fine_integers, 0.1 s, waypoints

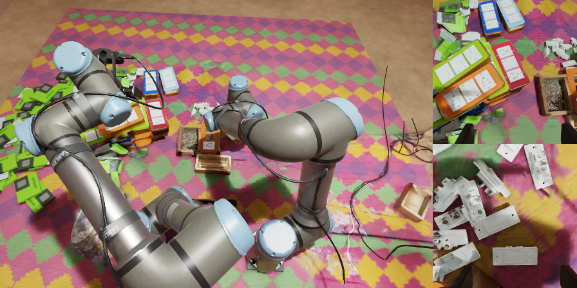R 540 -88 66, 0 0 -100, -70 -72 0, 88. L 379 294 430, 48 -1 -88, -1 -100 1, 88. Camera -198 -32 1062, 55 1 -84, 5 -100 2
53982,-8845,6611,29114,-11798,29,8760,37926,29387,43018,30358,-175,7734,8760

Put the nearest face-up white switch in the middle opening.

53982,-8846,5595,29240,-11659,106,6260,37926,29387,43018,30358,-175,7734,8760
